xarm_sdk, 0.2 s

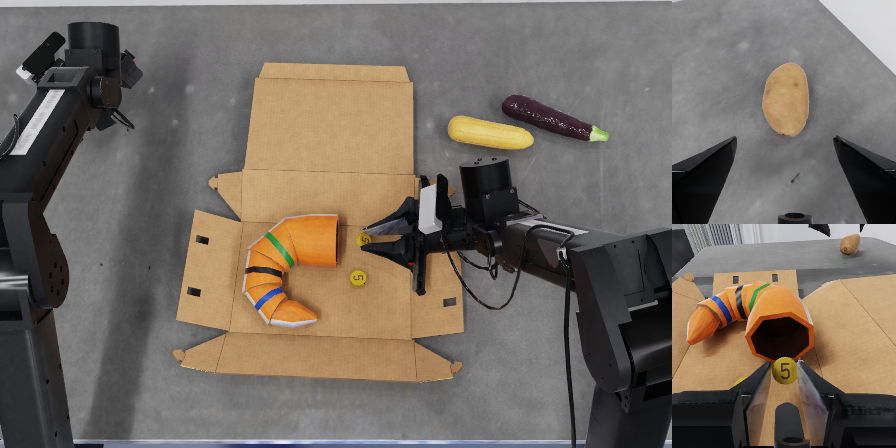R 374 -46 46, 7 92 -38, 99 -10 -4, 21. L 588 382 73, 52 44 -74, 77 -61 18, 85. Camera -15 -15 848, 46 2 -89, 2 -100 -1
right.set_servo_cartesian([373.6, -45.6, 46.3, -173.4, -67.5, 78.4])
right.set_gripper_position(207)
left.set_servo_cartesian([588.2, 382.4, 73.1, 166.0, -40.7, 61.2])
left.set_gripper_position(826)

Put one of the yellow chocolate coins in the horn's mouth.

right.set_servo_cartesian([372.2, -39.9, 46.7, -175.8, -69.9, 83.2])
right.set_gripper_position(0)
left.set_servo_cartesian([595.9, 391.6, 72.8, 165.2, -42.5, 61.2])
left.set_gripper_position(832)
